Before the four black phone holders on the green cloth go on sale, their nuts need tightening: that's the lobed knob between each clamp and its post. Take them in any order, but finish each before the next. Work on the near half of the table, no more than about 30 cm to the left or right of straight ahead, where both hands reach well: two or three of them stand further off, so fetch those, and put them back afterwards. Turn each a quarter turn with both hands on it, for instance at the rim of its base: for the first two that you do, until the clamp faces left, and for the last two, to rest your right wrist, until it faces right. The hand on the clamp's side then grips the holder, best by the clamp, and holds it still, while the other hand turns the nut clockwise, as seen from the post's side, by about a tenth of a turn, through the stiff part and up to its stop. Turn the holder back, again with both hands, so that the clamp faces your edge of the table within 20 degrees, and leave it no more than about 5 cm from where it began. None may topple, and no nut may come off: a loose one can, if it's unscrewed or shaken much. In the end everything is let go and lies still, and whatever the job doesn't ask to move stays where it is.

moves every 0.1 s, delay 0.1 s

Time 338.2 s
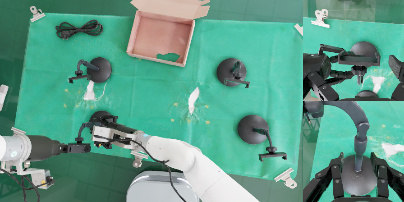C579 R408715242414549516519500598049e534637192 L403688225513598488401514500099e363562197

R567485513511488487540 L502465510495479494500
R566482520513486486538 L510476513494475492460
R565482519514485486520 L518486515494474491460
R564483519514485485509 L525498519493475491460
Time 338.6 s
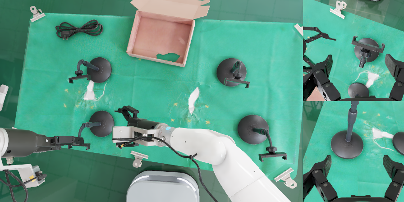C579 R435709247422562509496481598097e544622196 L408677230529595488409523466070e361562196

R563482518513485485500 L528506523493475491479
R563482518513485485500 L532515524492476491492e501529514
R562483517513485485500 L534519525492477491500e502532515
R562483517513484485500 L532525524491478491500
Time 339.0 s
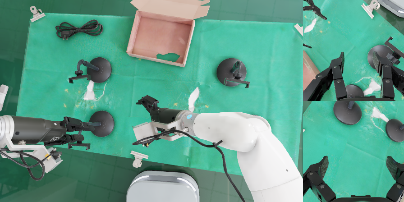C579 R460703254436576506468466589099e547608199 L421680241545589492431529434051e361571200

R562483518513484484500 L530528523491478492500
R561483517512485484500 L529530522490477492500
R559482516512484485500 L527530522489477492500
R561482517512484485500 L525531523489477492500
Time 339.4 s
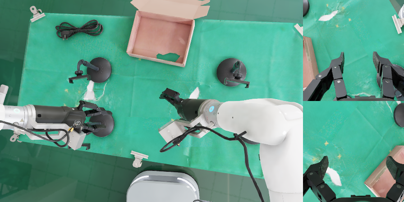C579 R486696261453588508440461570099e547596201 L433690251558581498462525411051e363583205

R561482517511485485500 L525531521489478492500
R561482518511486485500 L525531521489478491500
R560482518511485485500 L526531523489478491500
R561482518510485486500 L525531521490479491500
